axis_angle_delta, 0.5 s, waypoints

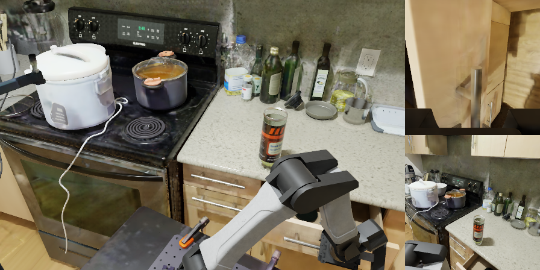R 369 -216 371, 61 6 -79, -78 -15 -61, 30. Camera -316 -201 1189, 71 40 -58, 49 -87 0

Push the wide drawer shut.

position: 9.5 3.0 -1.3; rotation: 0.41 -0.91 0.06 14.0; gripper: 3.0
